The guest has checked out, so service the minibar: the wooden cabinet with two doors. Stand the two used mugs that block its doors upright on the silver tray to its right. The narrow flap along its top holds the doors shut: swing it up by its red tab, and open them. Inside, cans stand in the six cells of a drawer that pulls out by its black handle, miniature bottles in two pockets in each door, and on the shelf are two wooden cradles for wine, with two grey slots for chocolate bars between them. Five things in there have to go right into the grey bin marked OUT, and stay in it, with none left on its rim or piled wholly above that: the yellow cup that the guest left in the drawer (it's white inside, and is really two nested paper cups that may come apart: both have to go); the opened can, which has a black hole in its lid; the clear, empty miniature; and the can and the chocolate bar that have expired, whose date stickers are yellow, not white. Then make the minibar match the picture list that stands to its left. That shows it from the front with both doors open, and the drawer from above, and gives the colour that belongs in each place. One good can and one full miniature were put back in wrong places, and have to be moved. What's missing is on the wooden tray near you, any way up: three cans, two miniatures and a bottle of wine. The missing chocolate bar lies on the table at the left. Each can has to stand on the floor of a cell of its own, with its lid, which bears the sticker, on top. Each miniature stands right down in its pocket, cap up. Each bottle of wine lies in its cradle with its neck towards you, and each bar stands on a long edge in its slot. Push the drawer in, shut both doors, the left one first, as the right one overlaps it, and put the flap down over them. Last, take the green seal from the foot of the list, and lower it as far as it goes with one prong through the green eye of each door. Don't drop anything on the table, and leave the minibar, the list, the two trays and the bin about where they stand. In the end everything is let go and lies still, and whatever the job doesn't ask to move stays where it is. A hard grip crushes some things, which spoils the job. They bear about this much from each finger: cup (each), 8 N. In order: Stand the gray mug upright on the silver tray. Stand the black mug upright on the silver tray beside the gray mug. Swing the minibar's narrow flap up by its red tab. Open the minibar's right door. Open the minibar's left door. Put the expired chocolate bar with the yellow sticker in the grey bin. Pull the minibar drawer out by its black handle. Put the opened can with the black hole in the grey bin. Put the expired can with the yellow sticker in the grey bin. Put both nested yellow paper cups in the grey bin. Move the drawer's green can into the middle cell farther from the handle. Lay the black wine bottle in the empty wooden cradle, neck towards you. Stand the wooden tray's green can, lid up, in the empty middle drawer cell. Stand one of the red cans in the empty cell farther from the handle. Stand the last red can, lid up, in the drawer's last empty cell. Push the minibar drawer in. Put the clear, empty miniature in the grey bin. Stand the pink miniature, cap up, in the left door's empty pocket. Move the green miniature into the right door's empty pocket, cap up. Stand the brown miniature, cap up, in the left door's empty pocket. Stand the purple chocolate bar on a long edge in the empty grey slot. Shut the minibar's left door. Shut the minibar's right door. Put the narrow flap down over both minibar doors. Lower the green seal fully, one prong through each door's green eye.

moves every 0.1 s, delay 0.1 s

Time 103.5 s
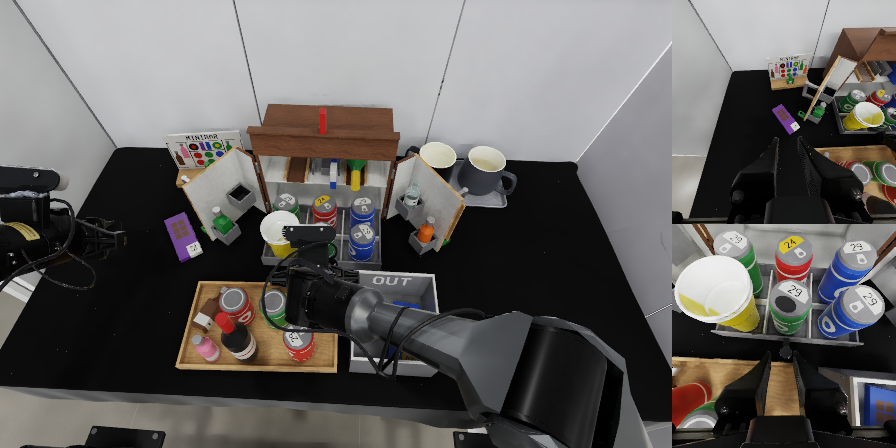C555 R491644329496582557600501506027 L415603326503572570600500495023

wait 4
R500489492
R500478484500499500500
R502470486497494498508
R503467489494489497508
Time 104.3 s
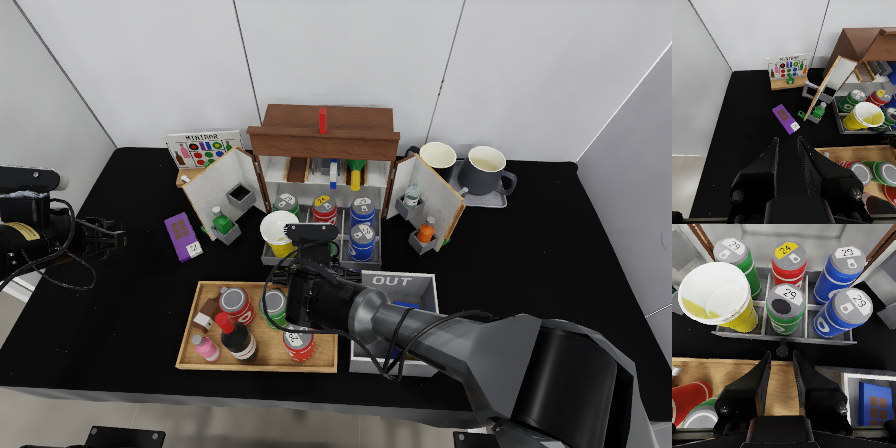C555 R492641328497582557600500506028 L415603326503572570600500495023

R501473500492482496519
R502478509492479497516
R501483517493477498522
R499484521495475499515
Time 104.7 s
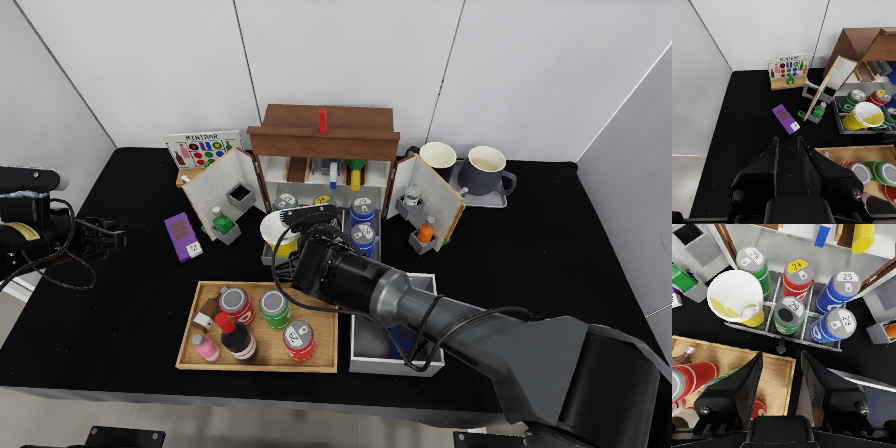C555 R493633329491587548597497523052 L415603326503572570600500495023

R496485522497476501516
R494488521499479501509
R493492518500483502505
R494495514501487502500
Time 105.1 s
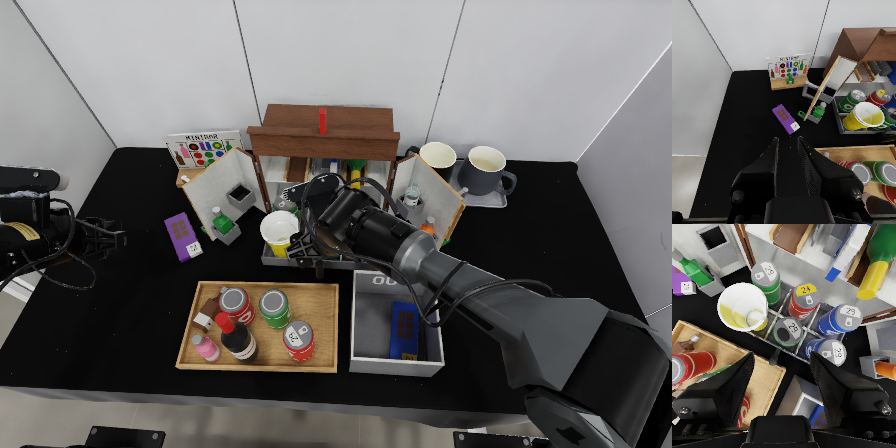C555 R494629336481589541589498545071 L415603326503572570600500495023

R495497511501490502500
R495498510500491502500
R495499510500492502500
R495499510500493502500
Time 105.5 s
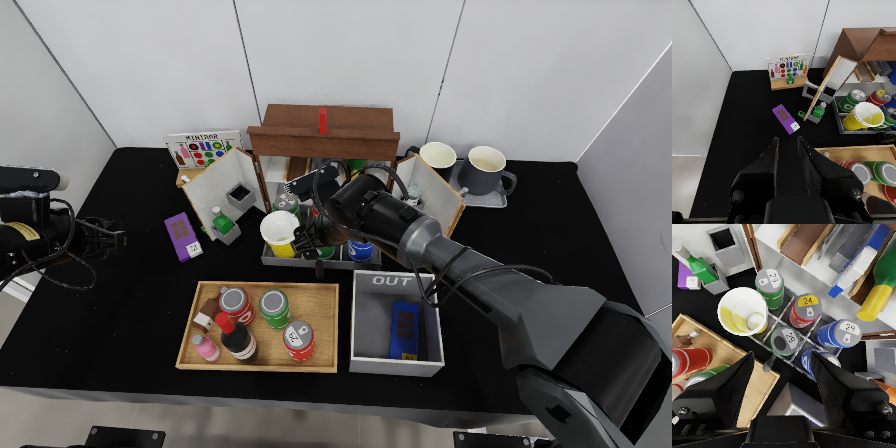C555 R494629340477589538584498555071 L415603326503572570600500495023

R496499509500493502500
R496499509501493503500
R496498507501495503500
R495498505501497503500
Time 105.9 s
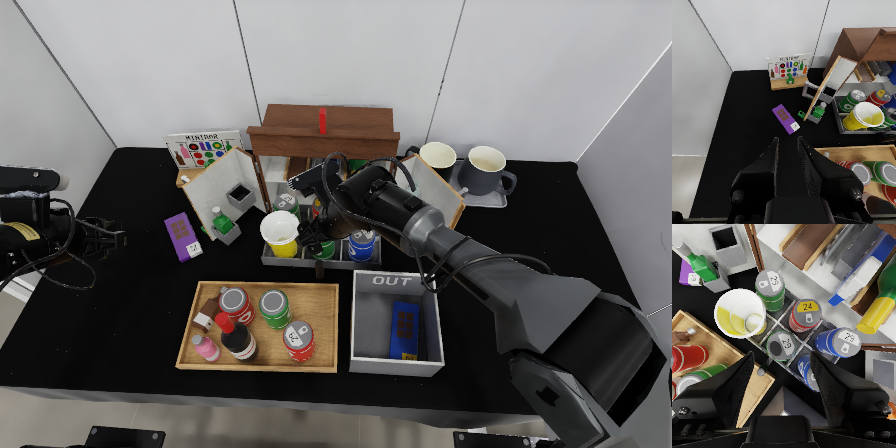C555 R495630342474590536580499560071 L415603326503572570600500495023

R494497503
R494497502
R494496502
R494496502
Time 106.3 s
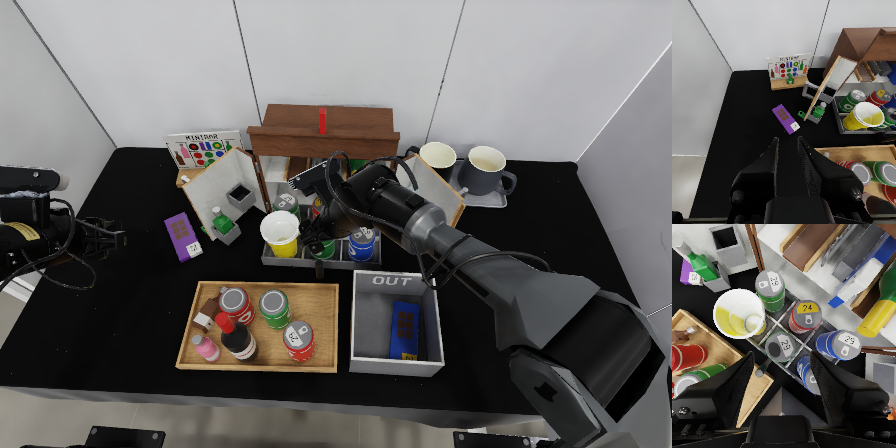C555 R495630343473590535579500561071 L415603326503572570600500495023

R496497501
R497498501
hold
hold
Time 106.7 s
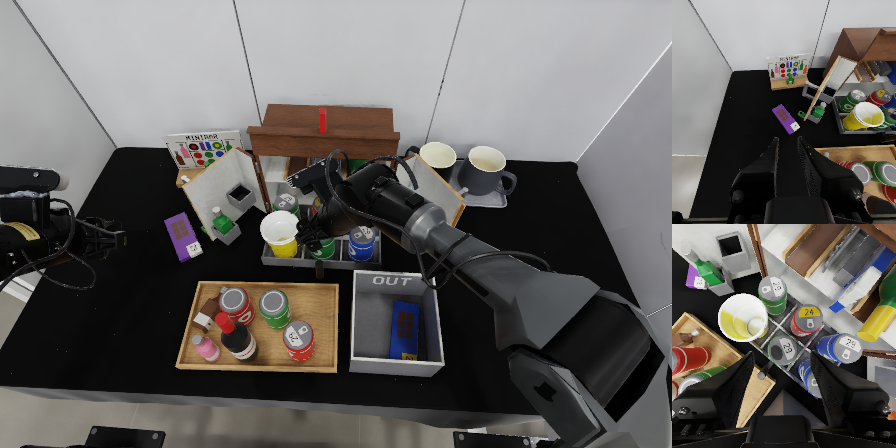C555 R494629343471589536579501562071 L415603326503572570600500495023

hold
hold
R499509501
R497517503
R496524503
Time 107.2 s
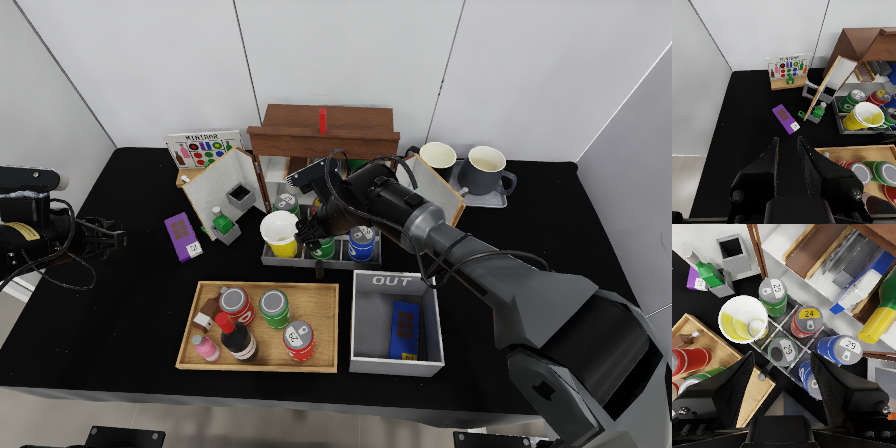C555 R493630344470588537579501562071 L415603326503572570600500495023

R498529502
R499527501
R499523501
R500515500
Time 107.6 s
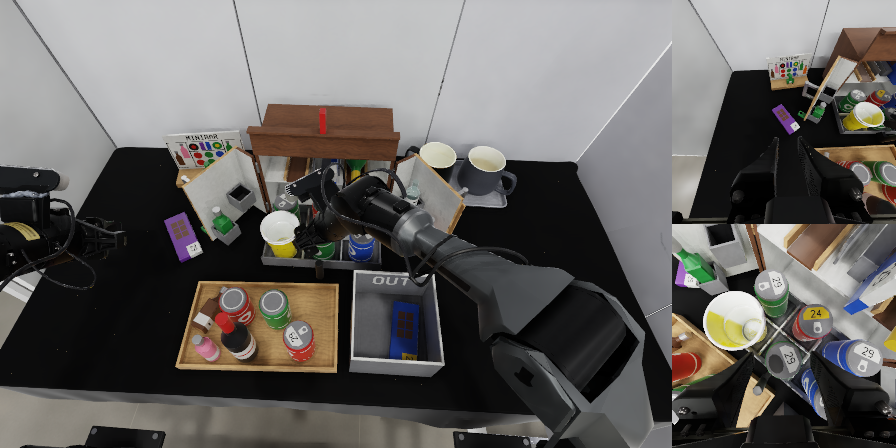C555 R492637346470588537579501562071 L415603326503572570600500495023

R501509499
R502506498499500499495
R503505497499500498495
R503505497499500498491
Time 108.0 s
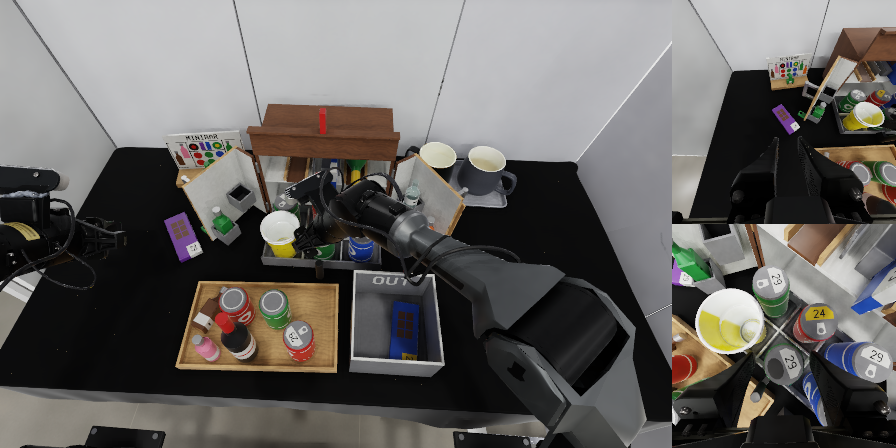C555 R491639346470588537579501562069 L415603326503572570600500495023

R503505497499500499491
R502504497498500499491
R502503498499500499491
R501501499499500499491
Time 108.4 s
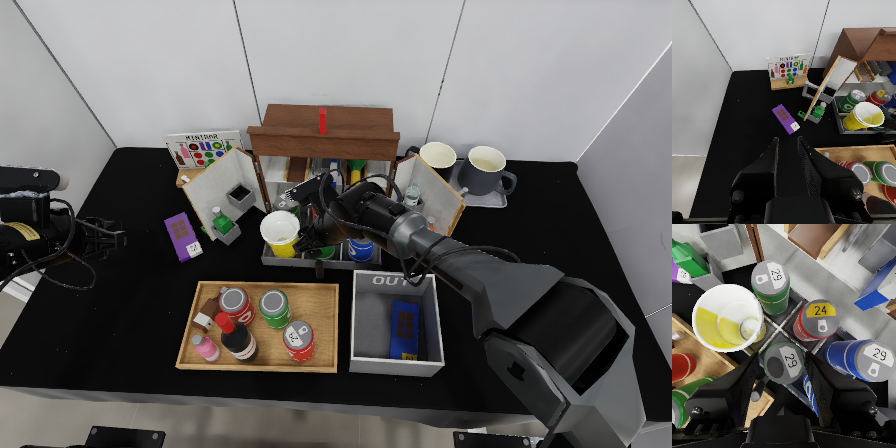C555 R492640346471589536579501562056 L415603326503572570600500495023

R501500499499500499491
R500500499499500500491
R500500499500500500491
R500500499500500500495
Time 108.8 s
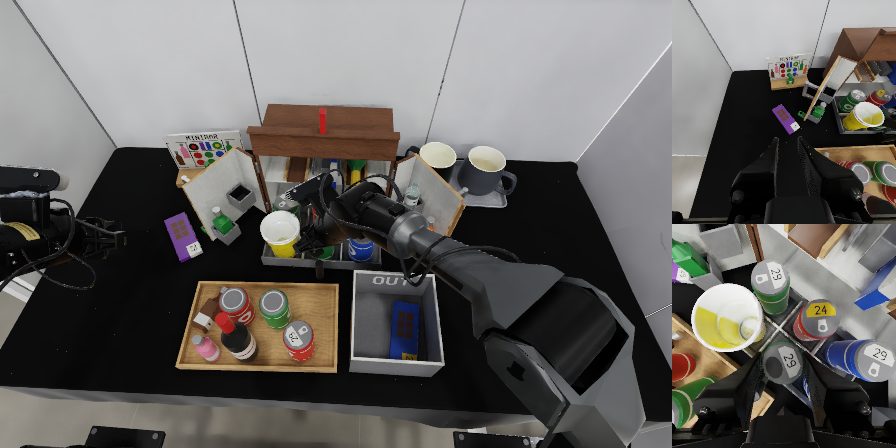C555 R492640346471589536579501562050 L415603326503572570600500495023

R501500499500500500495
R501490499500500500495
R501480499500500500506
R500473499
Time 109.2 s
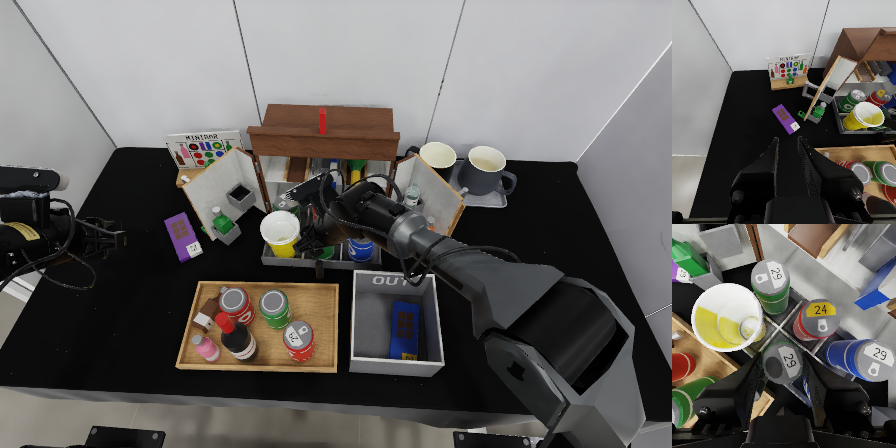C555 R492640345471589535579501562050 L415603326503572570600500495023

R499467501
R497470503503500502500
R497478503503500503500
R497484503503500503500
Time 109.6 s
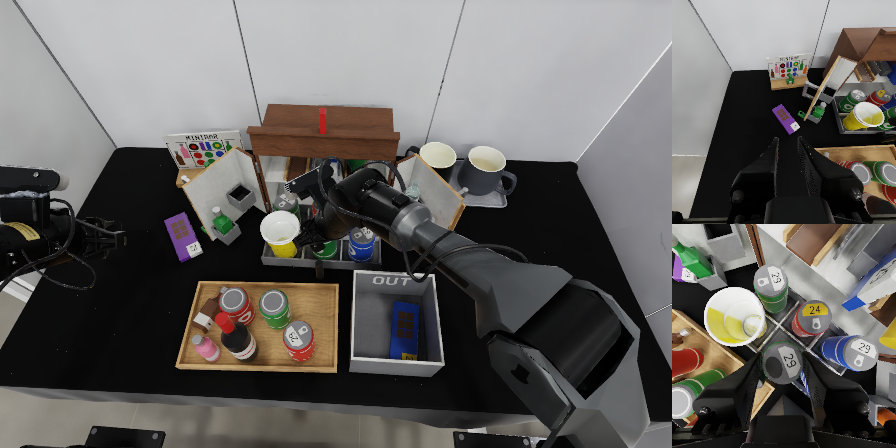C555 R493635344473591533579501562050 L415603326503572569600500495023

R496487503503500503500
R497487503503500502500
R496487503503500503500
R497488503503500502500
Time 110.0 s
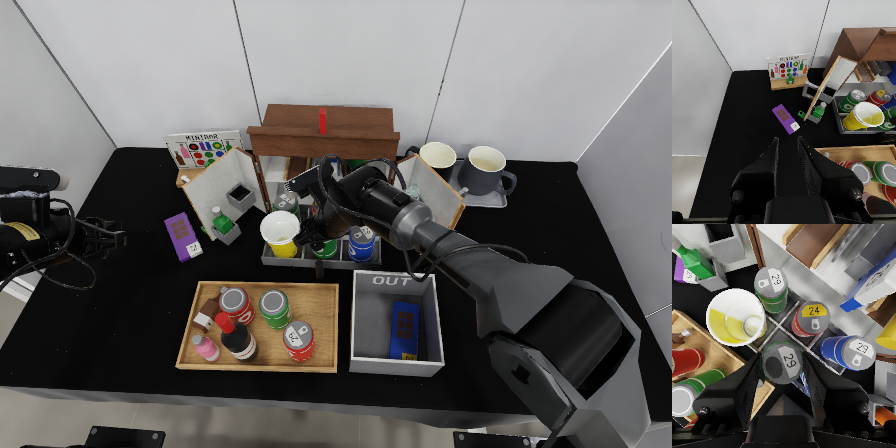C555 R493634345473590533579501562050 L415603326503572569600500495023

R497492502
R498495501
R499498501
hold
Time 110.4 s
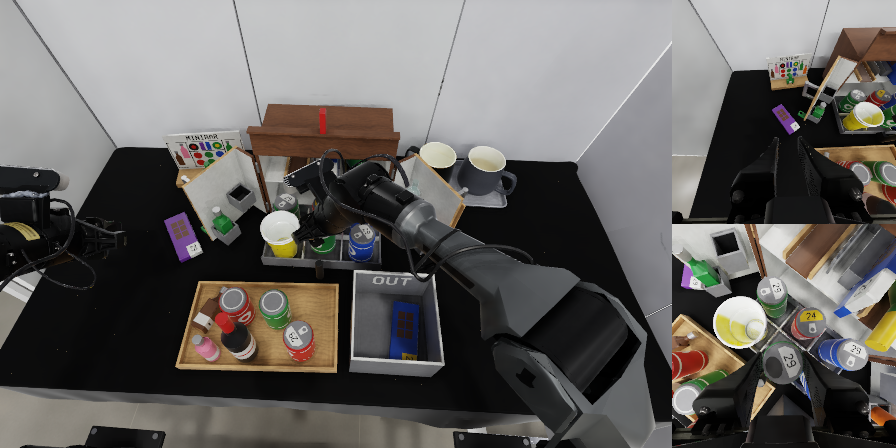C555 R492632345472589535579501562050 L415603326503572569600500495023

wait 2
R501491497501499501500
R503481493502498501500
R505474488502497502500
R507473484501496501500
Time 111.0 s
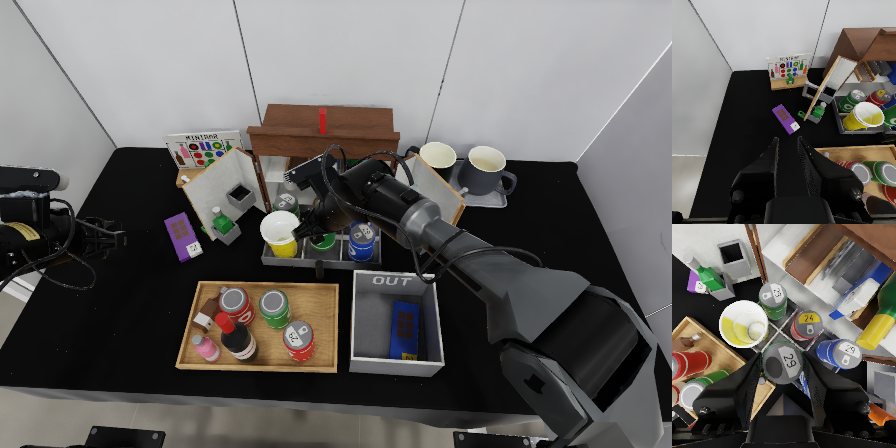C555 R492627345470588537579501562050 L415603326503572569600500495023

R509478477499494500500
R511484472498492498500
R515489465497491497500
R519492461496489496500
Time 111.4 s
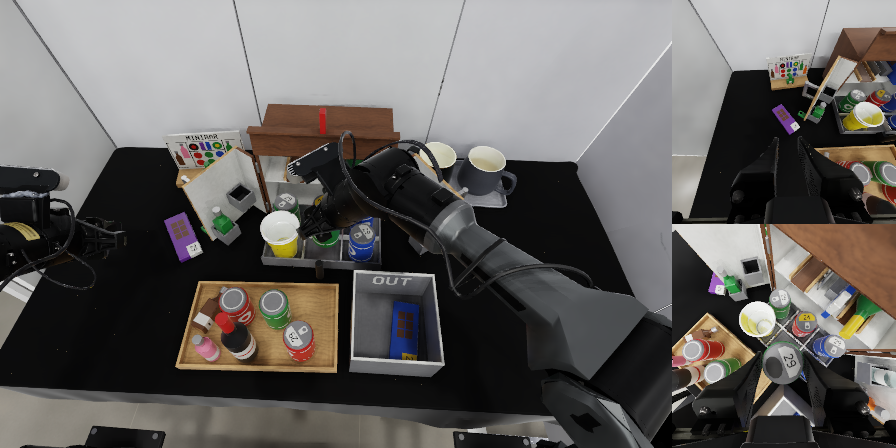C555 R495617339467587537575500566050 L415603326503572569600500495023

R517495464496490496500
R519497463496490497500
R522500462497489497500
R524501459497488497500
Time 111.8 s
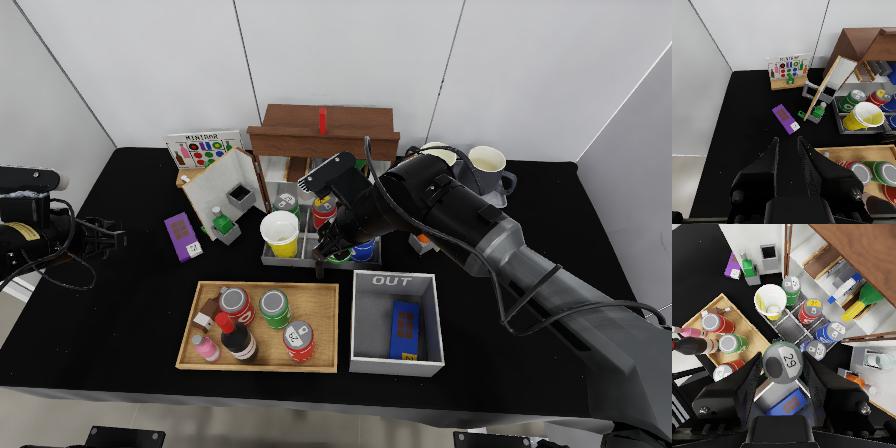C555 R500613328464588532567500574050 L415603326503572569600500495023

R518503470497492498500
R519507471497491498500
R520511468498490498500
R522513465498488498500
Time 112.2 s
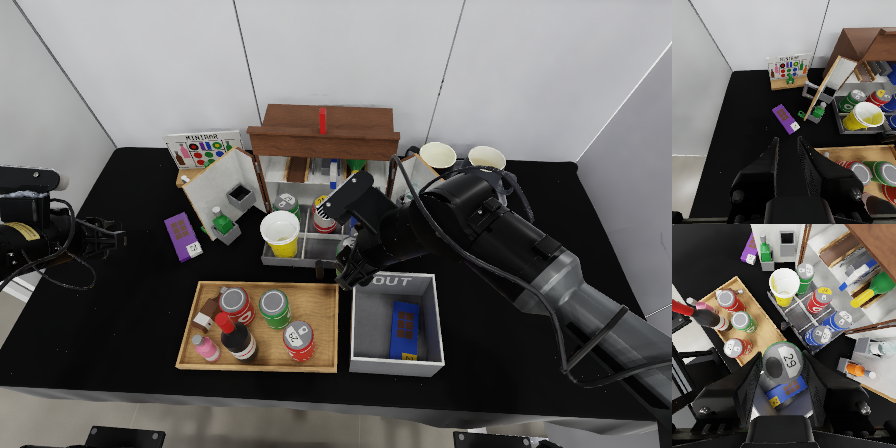C555 R506611317462588528559500581050 L415603326503572569600500495023

R515510474498492499500
R512512478498492499500
R509514480498492499500
R509516481498491498500
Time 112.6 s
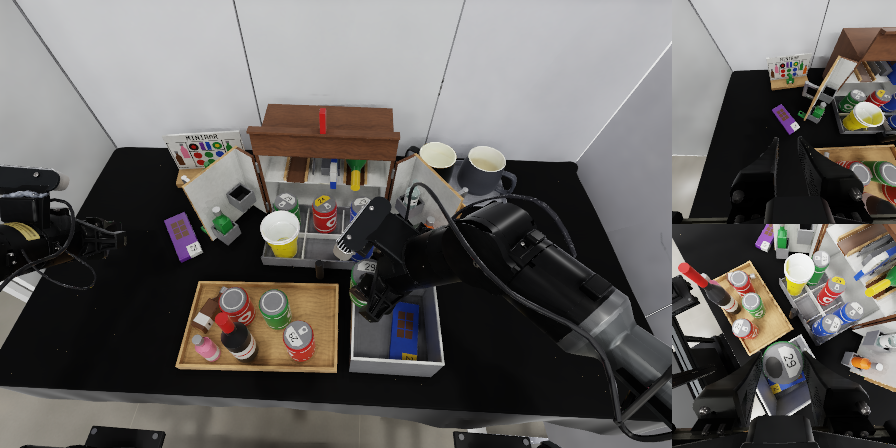C555 R510613309460588524550499586050 L415603326503572569600500495023

R507514485498493499500
R505512488498495499500
R504511490498496500500
R503511491498496500500
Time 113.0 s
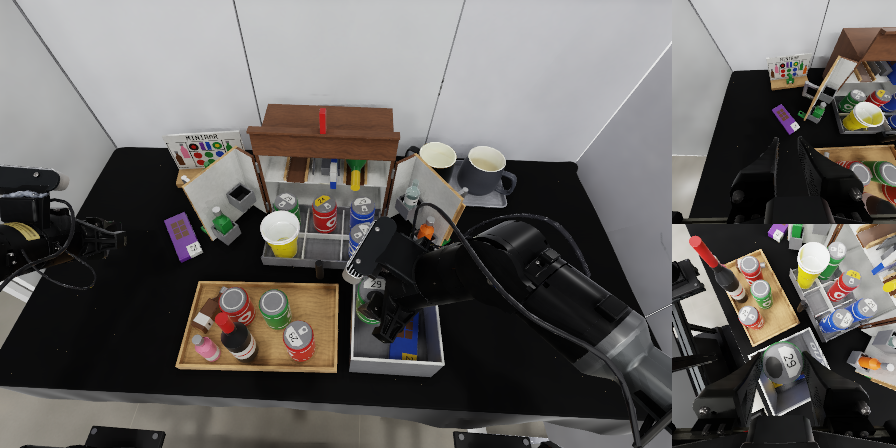C555 R512615304459589521544499590050 L415603326503572569600500495023

R502512491498496500500
R502511492498497500500
R502511492498497500500
R501509494
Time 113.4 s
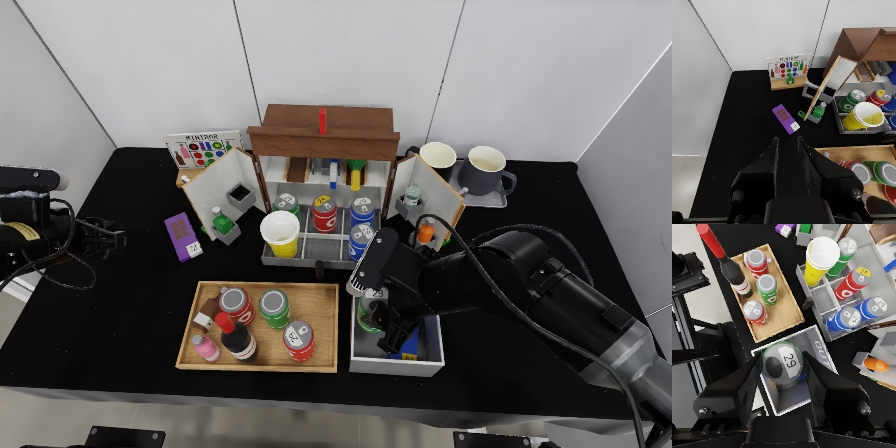C555 R513617301458589518540500592050 L415603326503572569600500495023

R501508496
R501506498
R501506498
R501506498
